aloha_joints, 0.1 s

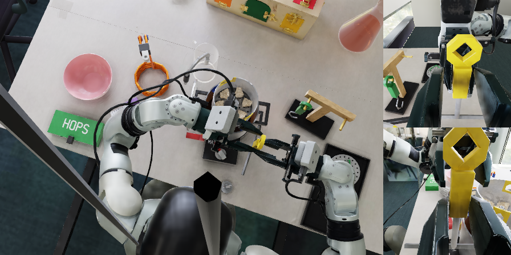R joints -34 -68 14 -14 70 13 64, 233 -67 237, -3 100 -4, 100 3 -1, 16. L joints -60 37 -13 -26 -68 58 -28, 235 -56 261, 4 -99 -12, -100 -4 0, 28. Camera 87 24 936, 18 7 -98, 38 -92 0
[-1.048, 0.646, -0.231, -0.459, -1.193, 1.007, -0.490, 0.34, -0.595, -1.189, 0.242, -0.237, 1.220, 0.228, 1.124, 0.19]

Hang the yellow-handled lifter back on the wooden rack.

[-1.002, 0.738, -0.163, -0.464, -1.210, 0.997, -0.593, 0.36, -0.595, -1.189, 0.242, -0.237, 1.220, 0.228, 1.124, 0.00]
